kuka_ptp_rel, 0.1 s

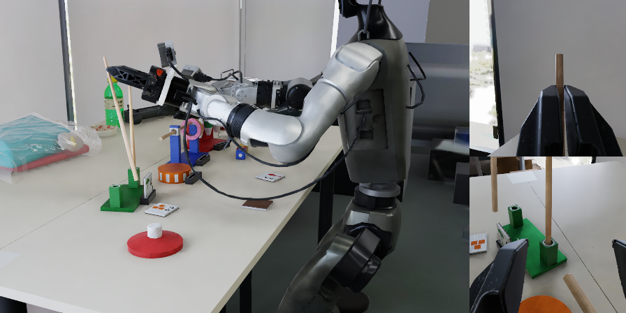R joints -62 -3 1 48 1 9 53, 416 74 146, 38 91 -15, 92 -38 3, 52. L joints -33 48 -11 -1 -36 1 44, 411 299 269, 83 44 34, 47 -88 -1, 4. Camera -159 1178 400, 34 -90 -27, -93 -35 0

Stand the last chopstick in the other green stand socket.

R: GRIP(52.9)
L: PTP_REL {A1 0.10, A2 -0.69, A3 -0.30, A4 1.51, A5 0.98, A6 -1.97, A7 -0.12}
L: GRIP(0.0)
